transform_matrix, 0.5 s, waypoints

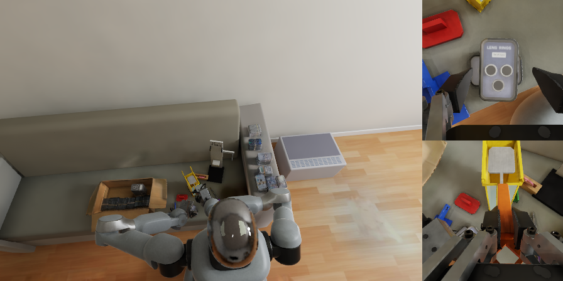R 400 119 218, 61 27 -75, 40 -92 0, 14. L 331 184 65, 38 -17 -91, -40 -92 0, 76. Camera -102 50 1534, 56 -3 -83, -9 -100 -3
right matrix: 0.685 0.397 0.611 0.400 0.294 -0.918 0.267 0.119 0.666 -0.003 -0.746 0.218; gripper: 0.014
left matrix: 0.834 -0.397 0.384 0.331 -0.359 -0.918 -0.170 0.184 0.420 0.004 -0.908 0.065; gripper: 0.076

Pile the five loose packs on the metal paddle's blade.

right gripper: 0.000
left matrix: 0.835 -0.388 0.389 0.351 -0.356 -0.921 -0.155 0.181 0.419 -0.009 -0.908 0.035; gripper: 0.074
